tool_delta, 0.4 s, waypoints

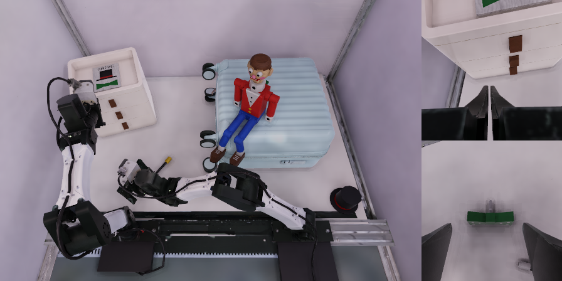R -343 908 371, -85 33 40, 43 0 90, 85. L -438 711 556, -22 41 88, 97 14 18, 0. Camera 971, -3 85 52, 100 4 0

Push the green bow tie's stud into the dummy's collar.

R491504512498499501501 L501500500500500500500
